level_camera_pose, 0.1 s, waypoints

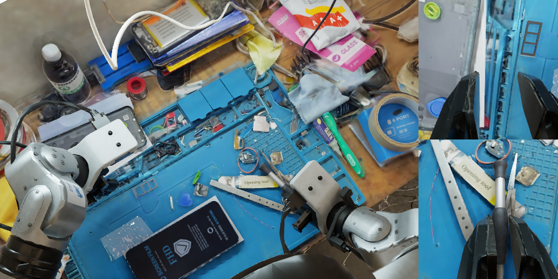R 129 682 138, -50 72 49, 69 -1 72, 14. L -155 649 158, 23 95 21, 60 3 -80, 34. Camera 697, 0 95 31, 100 0 0
R532670285450572549569499572014 L461662289523595521560503420034

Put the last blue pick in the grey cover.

R532669285451572549570499572000 L477663286525597506519502402033
